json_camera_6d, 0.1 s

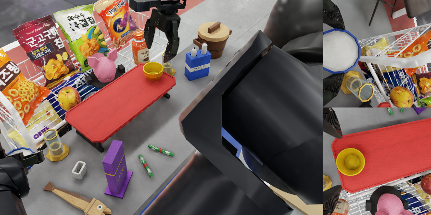R -20 -160 972, -22 78 58, -56 -59 58, 94. L -386 144 790, -24 4 97, 94 -25 25, 84. Camera 726, 0 -70 -71
{"right": {"position": [-0.020, -0.160, 0.972], "rotation": [-0.800, 0.201, -0.565, -0.560, -0.589, 0.582], "gripper": 0.094}, "left": {"position": [-0.386, 0.144, 0.790], "rotation": [-0.251, -0.968, -0.023, 0.937, -0.248, 0.247], "gripper": 0.084}}

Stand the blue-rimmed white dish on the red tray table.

{"right": {"position": [-0.020, -0.161, 0.972], "rotation": [-0.800, 0.201, -0.566, -0.560, -0.590, 0.581], "gripper": 0.094}, "left": {"position": [-0.364, 0.089, 0.765], "rotation": [-0.282, -0.958, -0.049, 0.913, -0.284, 0.293], "gripper": 0.043}}
